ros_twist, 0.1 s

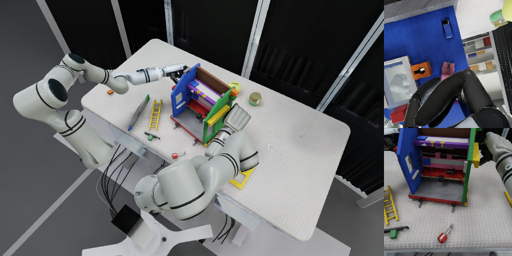R 477 -109 130, 45 70 -55, 85 -15 50, 18, tips -15 99 105, -32 117 133, -29 87 77, -41 86 60, -60 81 54. L 511 117 148, -10 -96 -25, 95 -16 26, 24, tips 16 95 111, 41 115 137, 36 84 80, 48 85 63, 64 81 53. Camera -136 -338 976, 46 31 -83, 57 -82 0

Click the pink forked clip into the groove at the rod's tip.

right_twist: {linear: {x: 0.000, y: 0.004, z: 0.002}, angular: {x: 0.00, y: 0.00, z: 0.00}}
right_gripper: {position: 0.031}
right_thumb: {thumb_x: 0.000, thumb_y: 0.000, thumb_z: 0.000}
right_index: {index_x: 0.000, index_y: 0.000, index_z: 0.000}
right_middle: {middle_x: 0.000, middle_y: 0.000, middle_z: 0.000}
right_ring: {ring_x: 0.000, ring_y: 0.000, ring_z: 0.000}
right_little: {little_x: 0.000, little_y: 0.000, little_z: 0.000}
left_twist: {linear: {x: 0.000, y: 0.000, z: 0.000}, angular: {x: 0.00, y: 0.00, z: 0.00}}
left_gripper: {position: 0.031}
left_thumb: {thumb_x: 0.000, thumb_y: 0.000, thumb_z: 0.000}
left_index: {index_x: 0.000, index_y: 0.000, index_z: 0.000}
left_middle: {middle_x: 0.000, middle_y: 0.000, middle_z: 0.000}
left_ring: {ring_x: 0.000, ring_y: 0.000, ring_z: 0.000}
left_little: {little_x: 0.000, little_y: 0.000, little_z: 0.000}
